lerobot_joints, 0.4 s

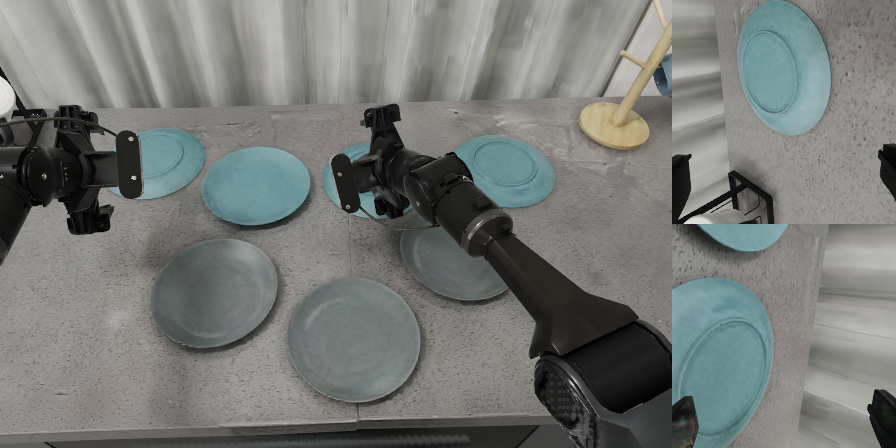R joints 20 121 -106 -8 22 -79, 572 -77 117, 80 26 -54, 52 15 84, 98. L joints -2 105 -95 -1 37 88, 521 308 151, 73 4 -68, -68 -4 -73, 98. Camera 13 -5 657, 62 -2 -78, -3 -100 0
{"right_j1.pos": 20.3, "right_j2.pos": 121.2, "right_j3.pos": -106.1, "right_j4.pos": -7.9, "right_j5.pos": 21.9, "right_j6.pos": -78.5, "right_grip.pos": 100, "left_j1.pos": -2.0, "left_j2.pos": 104.9, "left_j3.pos": -95.1, "left_j4.pos": -0.8, "left_j5.pos": 37.4, "left_j6.pos": 88.4, "left_grip.pos": 99}

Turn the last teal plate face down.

{"right_j1.pos": 25.7, "right_j2.pos": 124.4, "right_j3.pos": -108.2, "right_j4.pos": -11.5, "right_j5.pos": 21.4, "right_j6.pos": -75.5, "right_grip.pos": 100, "left_j1.pos": -2.0, "left_j2.pos": 104.9, "left_j3.pos": -95.1, "left_j4.pos": -0.8, "left_j5.pos": 37.4, "left_j6.pos": 88.4, "left_grip.pos": 100}
